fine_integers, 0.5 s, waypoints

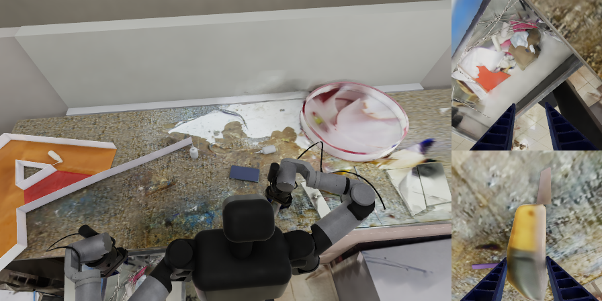R 253 -208 44, 2 -1 -100, -58 -82 0, 48. L 35 478 62, -1 0 -100, 70 -71 -1, 40. Camera -183 46 1166, 57 -3 -82, -8 -100 -2
25287,-20789,4437,29904,-9541,333,4838,3492,47847,6233,-29022,-11911,99,3972

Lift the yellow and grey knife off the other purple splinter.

25732,-24547,1838,29830,-9773,269,554,3503,47849,6272,-29044,-11893,103,3956
